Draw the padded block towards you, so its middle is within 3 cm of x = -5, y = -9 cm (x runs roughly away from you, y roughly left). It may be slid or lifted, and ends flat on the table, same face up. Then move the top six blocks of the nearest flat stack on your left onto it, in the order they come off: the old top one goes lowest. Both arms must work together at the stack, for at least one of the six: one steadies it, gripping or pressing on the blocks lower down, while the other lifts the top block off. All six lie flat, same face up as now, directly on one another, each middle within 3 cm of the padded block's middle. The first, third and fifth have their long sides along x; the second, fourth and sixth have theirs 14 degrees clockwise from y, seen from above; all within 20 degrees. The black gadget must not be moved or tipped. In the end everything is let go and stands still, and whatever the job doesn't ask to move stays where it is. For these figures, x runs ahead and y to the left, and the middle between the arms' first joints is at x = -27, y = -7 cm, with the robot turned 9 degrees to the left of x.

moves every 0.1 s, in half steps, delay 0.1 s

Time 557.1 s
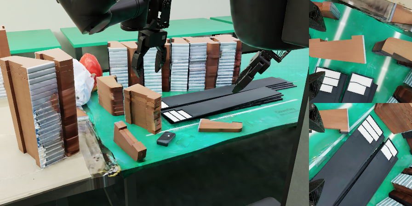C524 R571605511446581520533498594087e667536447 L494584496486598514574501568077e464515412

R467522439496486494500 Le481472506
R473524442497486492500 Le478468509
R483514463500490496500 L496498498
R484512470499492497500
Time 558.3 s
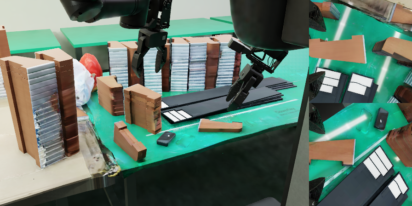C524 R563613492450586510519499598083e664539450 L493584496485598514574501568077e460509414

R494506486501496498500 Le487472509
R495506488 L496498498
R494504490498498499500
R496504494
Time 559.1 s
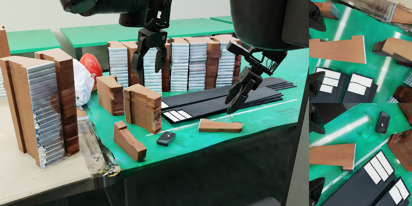C524 R561614489451587509517499599083e663539450 L493584496485598514573501568077e458506415

hold
hold
hold
hold
hold
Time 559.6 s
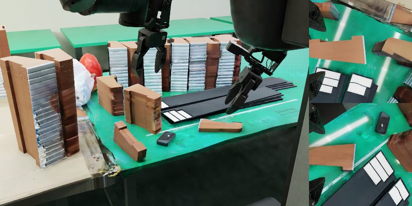C524 R561614489451587509517500599083e663539450 L493584496485598514573501568077e458505415

hold
R493518501
R486536502501498498500
R483550503501498498495
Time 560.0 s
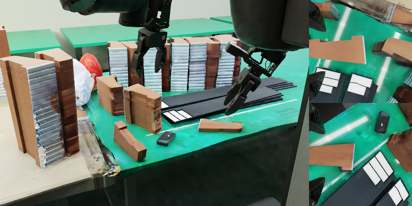C524 R560616489451587509516499599083e662540450 L493584496485598514573501568077e458505415

R480554504500498500495
R488556501498500499495
R494550504
R499538502501500498488
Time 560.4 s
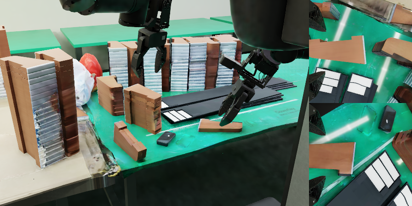C524 R556628489451587508515500599078e657542450 L493584496485598514573501568077e458505415

R501526503501500498489
R502514501500500500465
R499504502500500500470
R504502502500502500479
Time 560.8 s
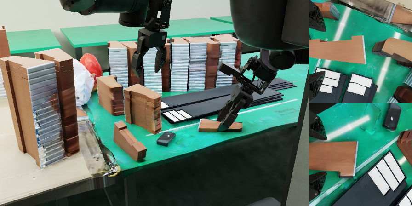C524 R556631489451587508515499599055e656542450 L493584496485598514573501568077e458505415

R504500502500502500486
R515498496501500498486
R524496492501500498486
R534496485
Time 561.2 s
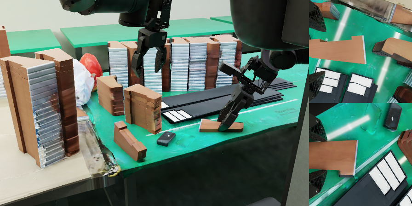C524 R558631488451587509515499599055e658541449 L493584496485598514573501568077e458505415

R537498483
R536502482
R529504485
R517502493500500500518
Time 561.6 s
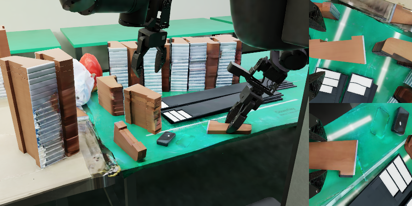C524 R564631485451587509515499599055e663539447 L493584496485598514573501568077e458505415

R510502498500500500518
R504500502500500500515
R504498502500500500506
R504480502500502500506
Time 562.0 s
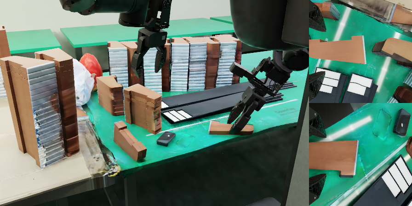C524 R565631485451587509515499599072e664538446 L493584496485598514573501568077e458505415

R502460501500502500505
R497444501e514494507
R497438501e514494512
R496458500
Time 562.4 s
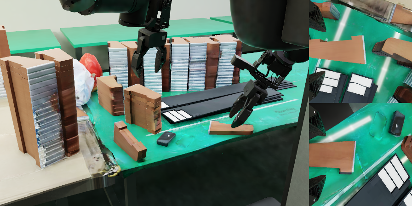C524 R566623485452587509516499599076e666537447 L493584496485598514573501568077e458505415

R495482502
R500498500
R500500500
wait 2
R478498509500494504493
R455496518500490509494
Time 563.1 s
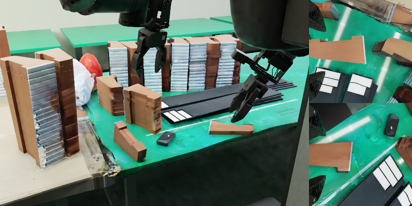C524 R565620485450586508515499599076e666537448 L493584496485598514573501568077e458505415

R441496529503488512486
R437496529502486514489
R436498531500486513484 Le493484505
R435498533501488512489 Le492482507
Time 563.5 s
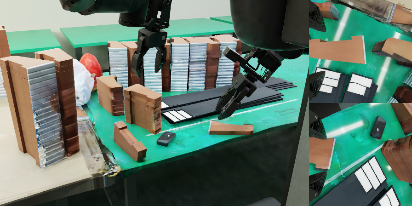C524 R553619490442581504506499600062e662540455 L493584496485598514573501568077e458505416

R433496532501488512484
R432496529500486513489
R435496533500486513484
R435498533500488513489
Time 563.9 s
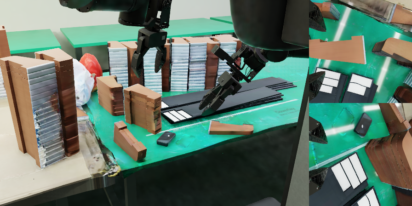C524 R538618496434575497495499600044e653543464 L493584496485598514574501568077e457503416

R435496533500488513484
R436498531498488513489 Le492482507
R435498533498488513484 L497506501e494482508
R433496532497486514488 L496512500
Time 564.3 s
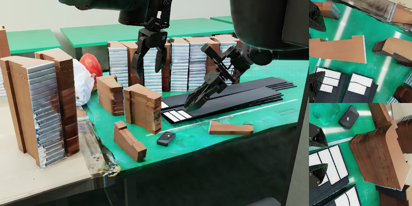C524 R525617502427568490486499599027e644544472 L493584496485598515574501568077e456502417

R434498530498486513484 L496518500
R435500533497488512489 L497518501
R432500520497490510490 L498518499
R435504515498492508494 L501518498
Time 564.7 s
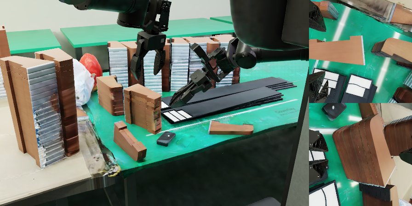C524 R513616507423561483477499597013e634544479 L492586496485598515573501568077e456501417

R458504504497494505500e460488536 L501514498
R467508499e470488530 L501512498e496490507
R468512493 L500512500e496488507
R461506485499498502500 L497510501
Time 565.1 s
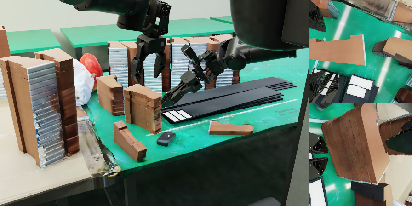C524 R503617507422559480475500597006e624542485 L492589496485598515574501568077e456501418

R470504490 L497508501
R480508495 L499508502
R481506493e484490519 L499508502
R484506492e489488523 L500510500
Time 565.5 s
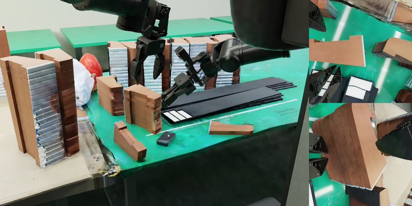C524 R498618505421557479474500597006e619541486 L492590496485598515573501568077e456501418

R491506496 L501508498
R493506496 L501508498
R491504496 L503506499
R489502495 L503504499
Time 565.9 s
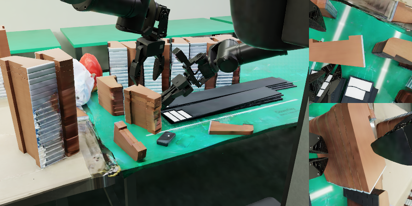C524 R496619504421558479474500597006e617540488 L491591496485598515573501568077e456501419

R489502495 L503502499e496488507
R490500493e492492516 Le495486506
R492498494e497492516
hold
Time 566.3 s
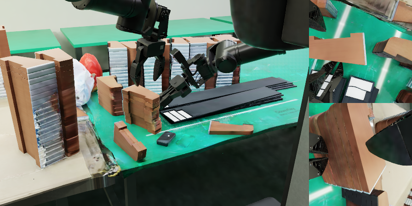C524 R494619504421558479474500597006e615539489 L492591496485598514574501568077e456500419

hold
hold
hold
hold
